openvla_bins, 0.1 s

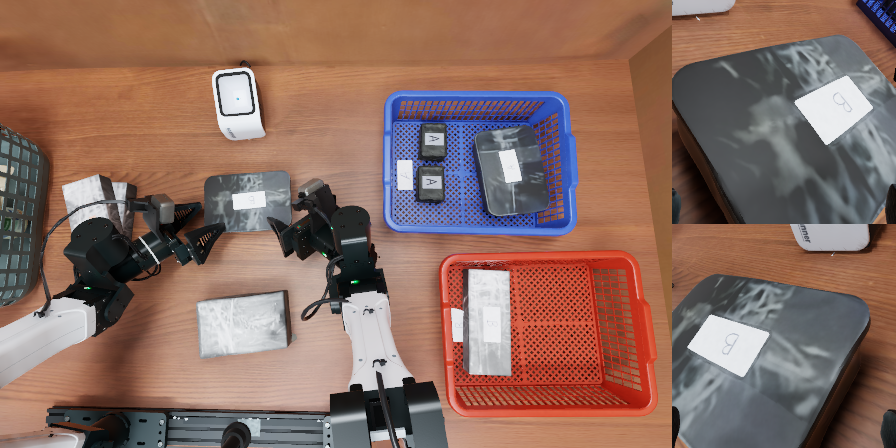R -88 -25 645, -70 -48 52, 71 -52 47, 83. L -253 -11 659, 70 -53 48, 71 46 -53, 86. Camera 699, -4 -13 -99

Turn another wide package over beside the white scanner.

121 129 127 128 128 128 216 135 128 127 128 128 128 226
